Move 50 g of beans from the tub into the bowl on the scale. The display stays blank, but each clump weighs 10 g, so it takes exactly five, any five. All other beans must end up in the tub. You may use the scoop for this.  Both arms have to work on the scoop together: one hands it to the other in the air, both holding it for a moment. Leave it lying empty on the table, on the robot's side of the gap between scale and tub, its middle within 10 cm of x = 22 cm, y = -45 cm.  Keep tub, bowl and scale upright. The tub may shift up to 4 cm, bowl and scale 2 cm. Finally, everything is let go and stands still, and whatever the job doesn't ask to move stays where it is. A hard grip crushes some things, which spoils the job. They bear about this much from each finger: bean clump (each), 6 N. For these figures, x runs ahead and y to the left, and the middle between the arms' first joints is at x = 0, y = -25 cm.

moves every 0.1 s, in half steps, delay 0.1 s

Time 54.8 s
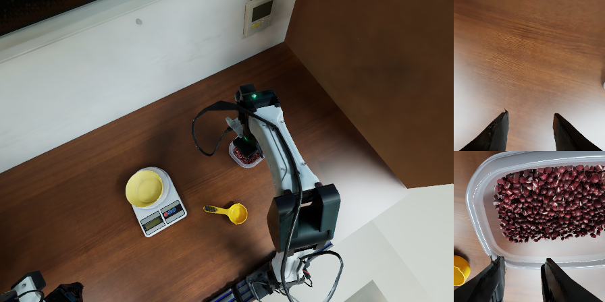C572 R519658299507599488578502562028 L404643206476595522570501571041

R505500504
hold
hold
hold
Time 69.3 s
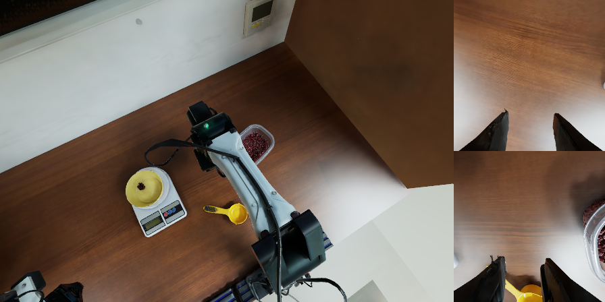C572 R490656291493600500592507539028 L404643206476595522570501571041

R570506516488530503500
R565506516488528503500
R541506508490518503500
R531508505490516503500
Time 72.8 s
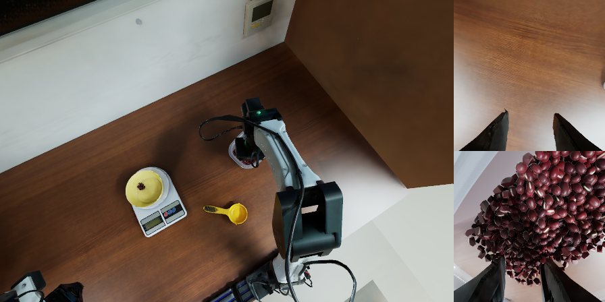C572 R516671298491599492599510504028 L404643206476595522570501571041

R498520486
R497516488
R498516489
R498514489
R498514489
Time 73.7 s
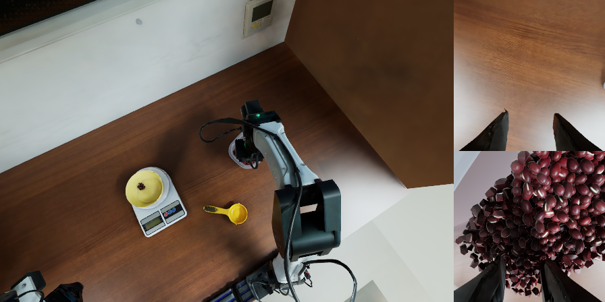C572 R516673298491599493600509504028 L404643206476595522570501571041

R497506500
R497504500503498500500
R497504500
hold
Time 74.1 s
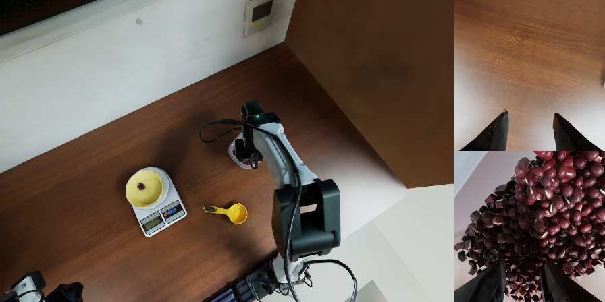C572 R516674299491599495600509504028 L404643206476595522570501571041

R498500496500498500491
R498500496498498499491
R498498499500498500494
hold
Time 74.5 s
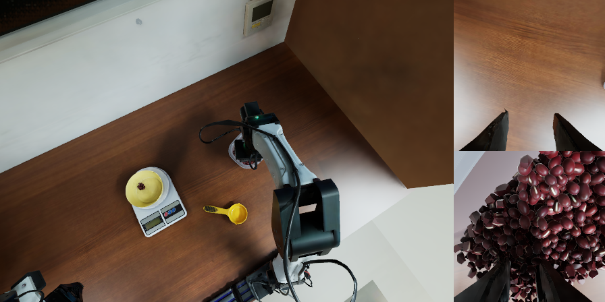C572 R515675299491599495599509504020 L404643206476595522570501571041

R500488507504498501500
R498480516507498500500
R502436511504498501500
R506394509502498501500
R497364515510488503500
R485352524522476504500
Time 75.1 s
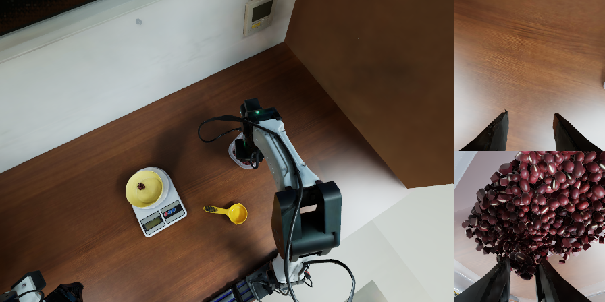C572 R516668297493599489600508505019 L404643206476595522570501571041

R486386522524480505500
R491424523521486505500
R501458516515494503500
R505468511510496503500
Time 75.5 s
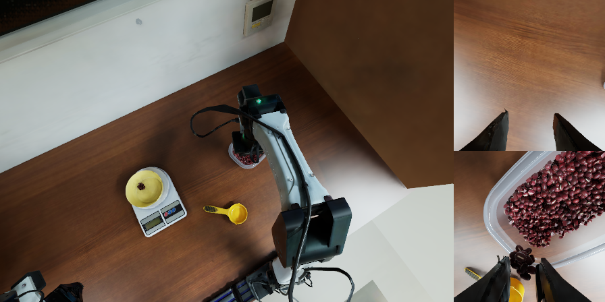C572 R513655298492599493599509513019 L404643206476595522570501571041

R505470511510498503500
R505470511510498503500
R505470511509500501500
R503472510509500501500
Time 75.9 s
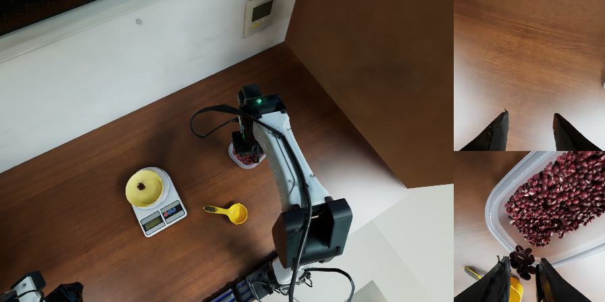C572 R513654298491599495598509515019 L404643206476595522570501571041

R502484507
R503496502
hold
hold
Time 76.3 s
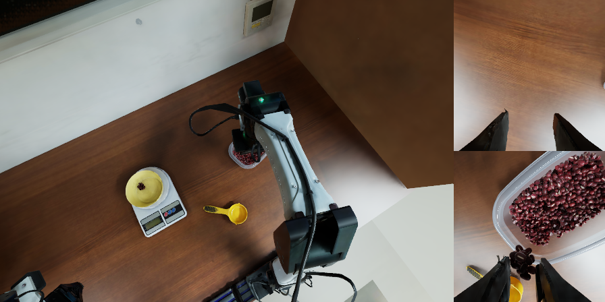C572 R513651299491600498598509516019 L404643206476595522570501571041

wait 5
R485502494500506500500
R468502486502510501500
R446502476502520504500
R426502466504524505500
R417502457502530507500
R419504455502534507500
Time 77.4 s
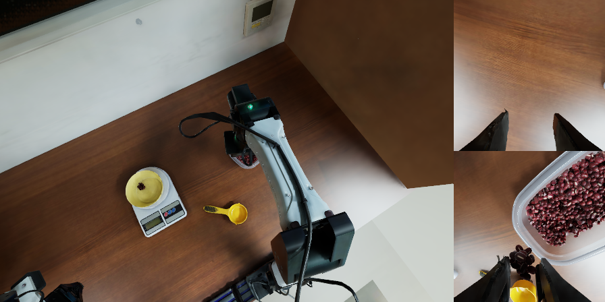C572 R506651297489599502599510510019 L404643206476595522570501571041

R420506454500536507500
R421508455500538507500
R423508456501538506500
R425508457501538506500
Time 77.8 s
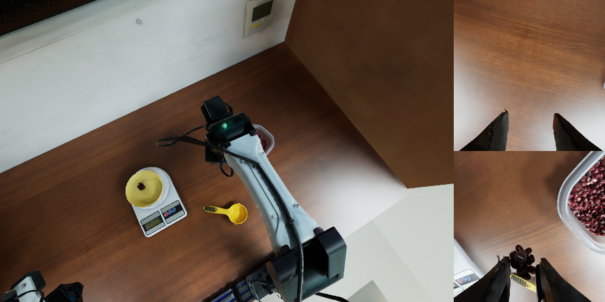C572 R492650292486599507599515497019 L404643206476595522570501571041

R425508457501538506500
R431508459502540504500
R432508460503540502500
R434508462503540502500
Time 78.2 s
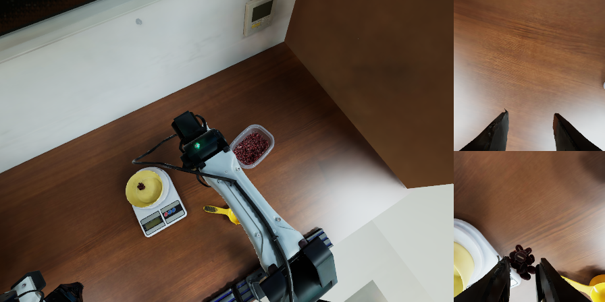C572 R477650286482598511597519484019 L404643206476595522570501571041

R434508462503540502500
R434510464504540501500
R432510468506540502500
R430510474506540502500
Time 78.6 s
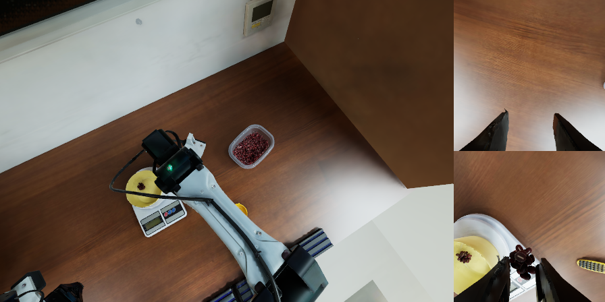C572 R465649279482597516593522470019 L404643206476595522570501571041

R427512479508542503500
R425518480506542502500
R425520477506540502500
R427518479507540500500
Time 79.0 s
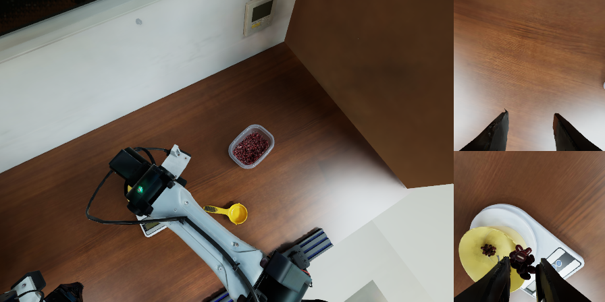C572 R452649274481596522586527457019 L404643206476595522570501571041

R427518479509540501500
R428522477507540500500
R438542487506536499500
R445562497506532499500
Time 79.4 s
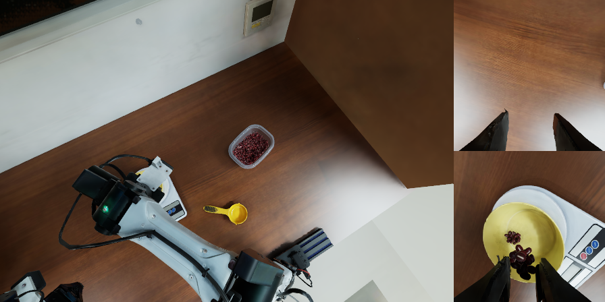C572 R439648270481594528578532446019 L404643206476595522570501571041

R466578512505524496500
R479580519505518496500
R490570520504510495500
R500566517503508492500
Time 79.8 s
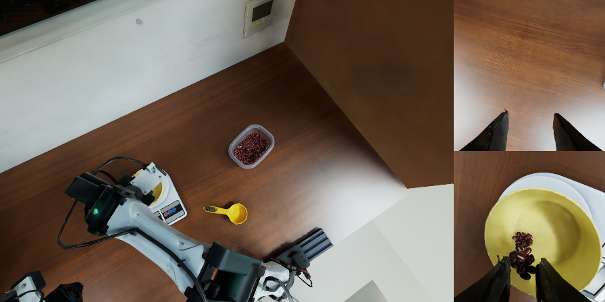C572 R432656271482593531572534439019 L404643206476595522570501571041

R508570513501506488500
R512570511499504487500
R516568512499504487500
R517562510498504489500
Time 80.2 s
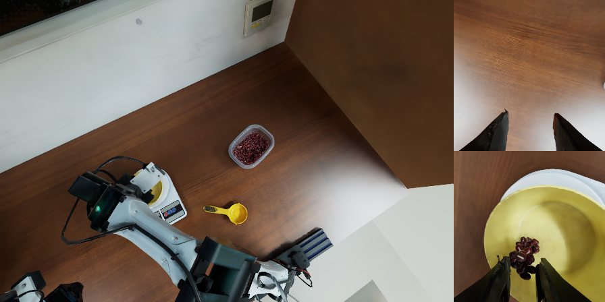C572 R429660273481593532571536439019 L404643206476595522570501571041

R516560509500504490500
R515560506498502489500
R516562505499502487500
R516560505499502487500
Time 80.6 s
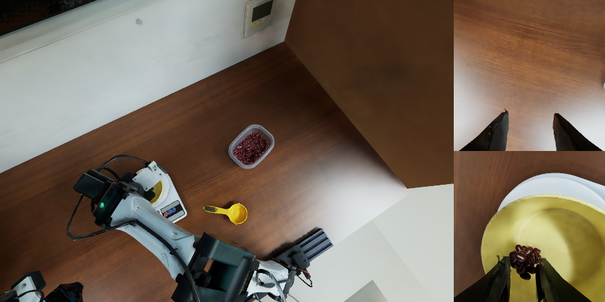C572 R429663275481593533570536438019 L404643206476595522570501571041

R518554503499502487500
R519548501499500487500
R517546500498500489500
R517546500498500489500
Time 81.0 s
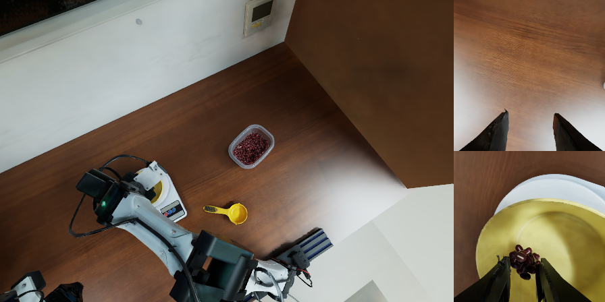C572 R429664275481593533570536438019 L404643206476595522570501571041

R517544500498502489500
R517544497498500489500
R514538498500500490509
R509522501502500494509
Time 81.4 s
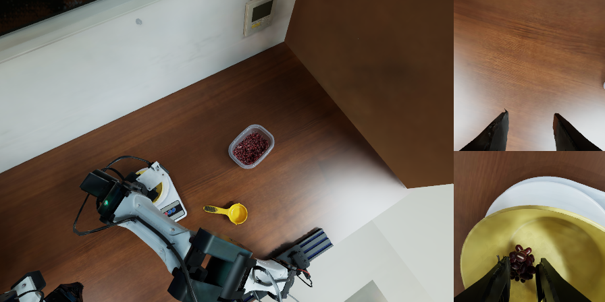C572 R431668275484594532571533438021 L404643206476595522570501571041

R503506502502500497505
hold
hold
hold
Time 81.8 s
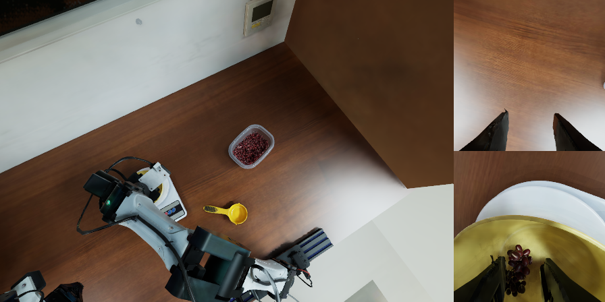C572 R432670275486594532571532438027 L404643206476595522570501571041

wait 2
R493492500502500504500
R488482503502500507500
R497442488502502507500
R504402474502502507500
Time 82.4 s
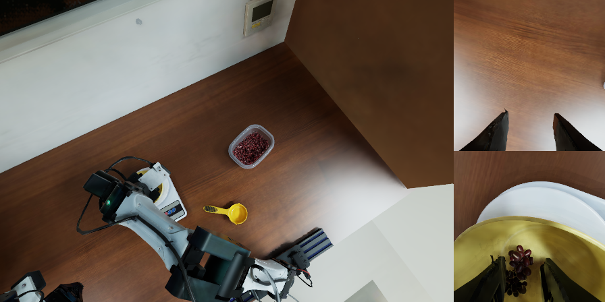C572 R432670275486594533571532438027 L404643206476595522570501571041

R518372471503500510500
R518346479507500518500
R533372502506500522500
R549414518504500518500
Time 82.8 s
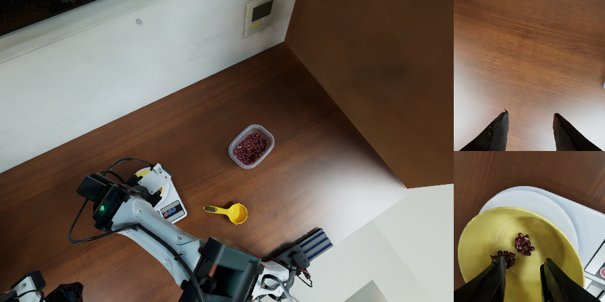C572 R437659271488594531573530438027 L404643206476595522570501571041

R571462522497498510500
R580486523494496505500
R577488517492494507500
R572480513493492510500
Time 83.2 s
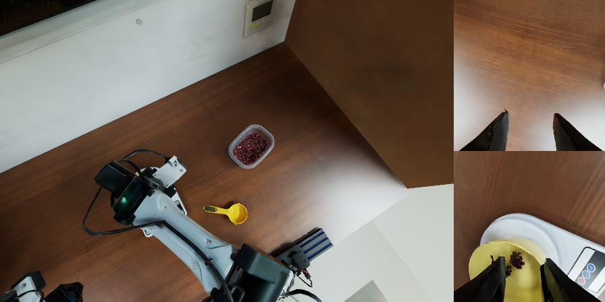C572 R450655276488594531571530436027 L404643206476595522570501571041

R571476515495490511500
R571476515495490511500
R568480515495490511500
R564482517496488512500
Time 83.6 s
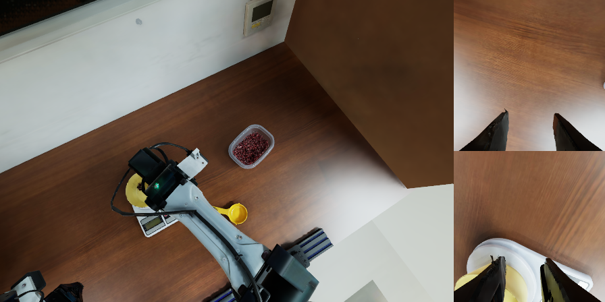C572 R464656281488595528571528436027 L404643206476595522570501571041

R561482518496488512500
R561482518496488512500
R560482519498488513500
R560482519499488514500
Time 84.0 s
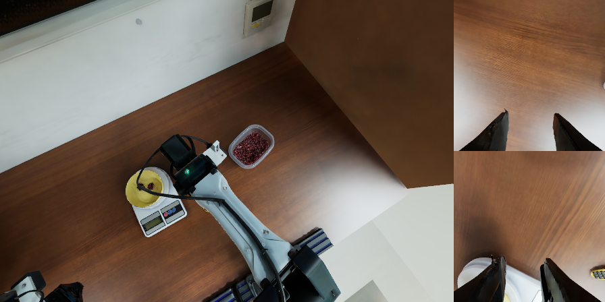C572 R477657286487596524572526436027 L404643206476595522570501571041

R560482519499488512500
R559482518499488512500
R557482520501488513500
R559484518501488513500
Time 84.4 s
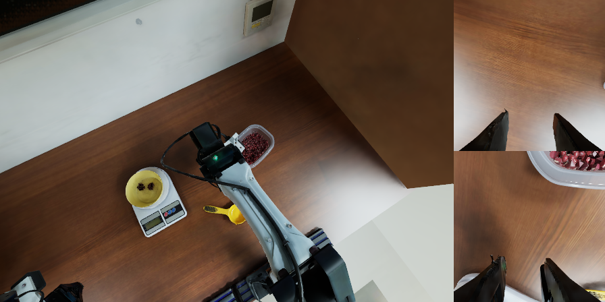C572 R490658291485596522572526436027 L404643206476595522570501571041

R559484518501486513500
R554482517501486513500
R533482509501488513500
R524484505499488512500
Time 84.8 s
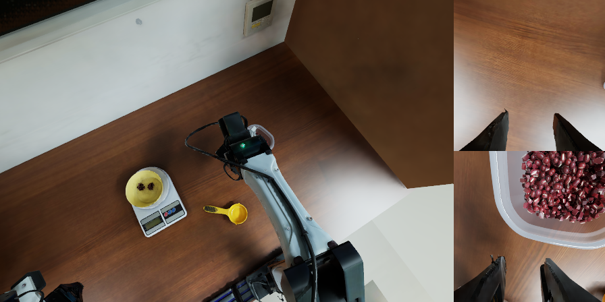C572 R502659296483596521572526436027 L404643206476595522570501571041

R521486505499490512500
R521486508500490510500
R520488510500492510500
R511488508500492510500
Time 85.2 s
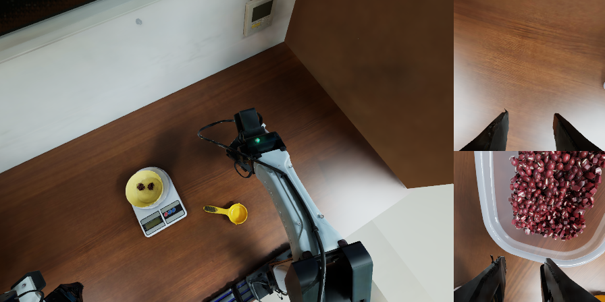C572 R508659297482596519574526438027 L404643206476595522570501571041

R506488509500494510500
R503484510501494508500
R502482511501496508500
R502482514503496510500
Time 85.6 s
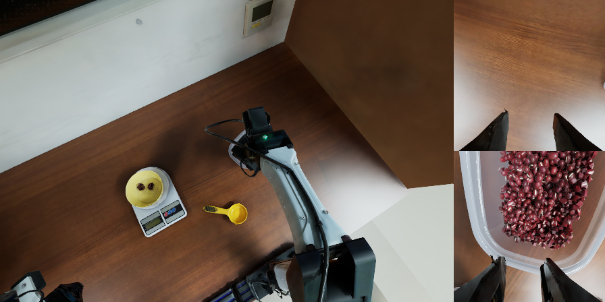C572 R512660298481597517575526439027 L404643206476595522570501571041

R502482514503496510500
R497482510503496510500
R491480509503498510500
R488480506503498510500
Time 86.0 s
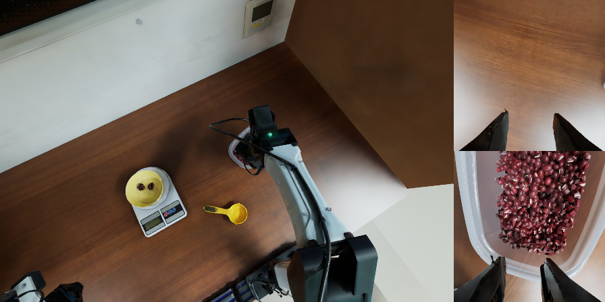C572 R514660299481597517575526439027 L404643206476595522570501571041

R488480506503498510500
R488480506503498510500
R490480507503498510500
R491484506502500507500
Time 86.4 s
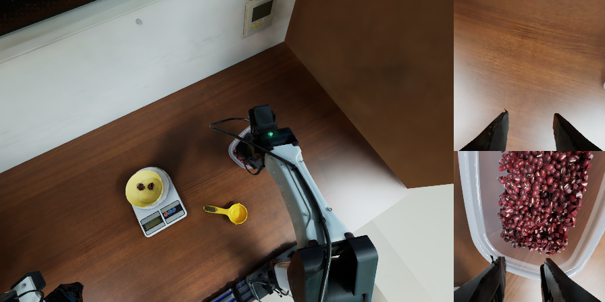C572 R514660299479596517575527440027 L404643206476595522570501571041

R493488502
R494492501
R497494500
R499496502
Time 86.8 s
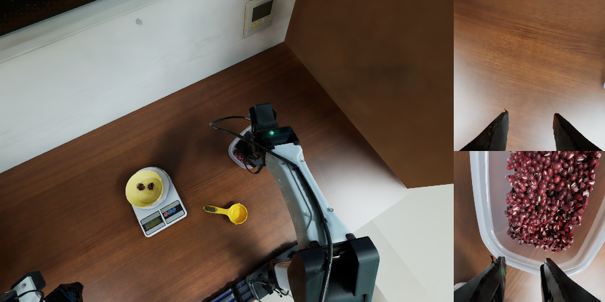C572 R513658299477596517575529440027 L404643206476595522570501571041

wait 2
R495510504
R491524509
R487550515
R479578515
R482590501491500499500
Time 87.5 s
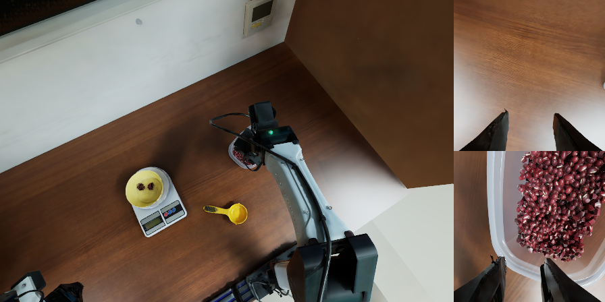C572 R512660304476594522574533441027 L404643206476595522570501571041

R490586490488500496500
R495566489490502497500
R497554490492500497500
R499544487492500497500
